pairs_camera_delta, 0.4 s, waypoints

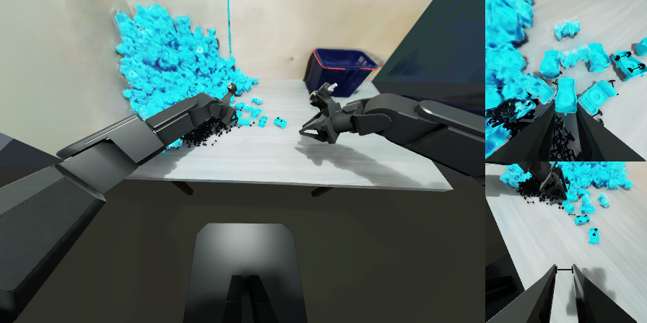R 197 -102 430, -56 0 83, 59 -70 40, 26. L -44 -203 607, 43 -7 90, 75 58 -32, 30. Base. Camera 453, 1 -49 -87

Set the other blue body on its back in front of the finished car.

R: position x=+0 y=+0 z=+0 rotation rx=+0.0 ry=-0.1 rz=+0.0 grip=-6 | L: position x=+11 y=-8 z=-50 rotation rx=+0.5 ry=+0.2 rz=+0.1 grip=-6 | base forward=+0 left=+0 turn_left=+0.0
